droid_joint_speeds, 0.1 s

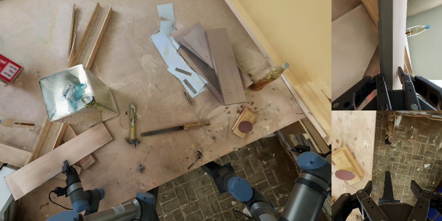R joints -152 -69 -118 -84 90 -340, 42 -667 253, 0 -1 -100, -99 -13 0, 88. L joints -30 -131 -131 54 51 -58, 542 644 78, 89 27 -38, 42 -13 90, 35. Camera 439 -38 1083, 17 -7 -98, -40 -92 0

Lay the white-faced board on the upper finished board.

[0.00, 0.00, 0.00, 0.00, 0.00, 0.00, 0.00, 0.02, 0.13, -0.05, -0.10, -0.01, 0.02, 1.00]
